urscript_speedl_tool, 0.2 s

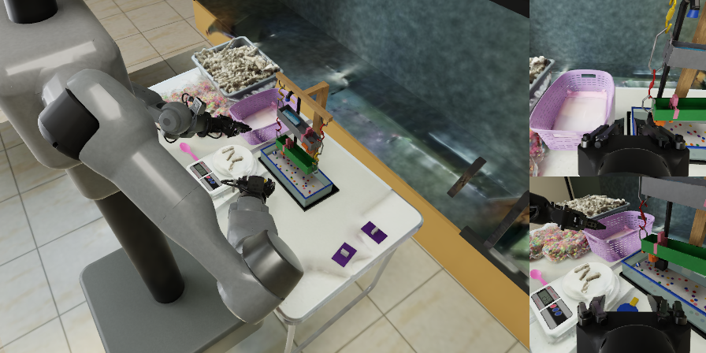R -24 927 752, 4 55 84, 99 8 -9, 69. L -58 885 942, 73 51 45, 56 -7 -82, 17. Camera 1059, 0 77 63, 100 0 0

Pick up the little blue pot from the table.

speedl(in_tool([-0.199, 0.048, 0.049, 0.64, 0.14, -0.58]), a=5) # right
rq_move(61) # right
speedl(in_tool([0.000, 0.000, 0.000, 0.00, 0.00, 0.00]), a=5) # left
rq_move(204) # left
